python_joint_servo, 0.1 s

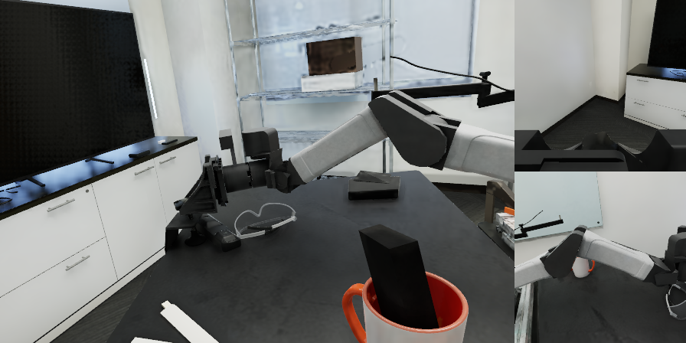R joints -27 166 134 28 -41 -1, 686 -233 80, 97 23 -4, 23 -97 -1, 48. Camera 416 405 338, 16 -95 -28, -98 -13 -12
arm.servo_j([-0.479, 2.889, 2.345, 0.497, -0.713, -0.025])
arm.gripper.move(0.048)

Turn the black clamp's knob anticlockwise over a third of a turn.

arm.servo_j([-0.494, 2.913, 2.385, 0.505, -0.782, -0.005])
arm.gripper.move(0.074)
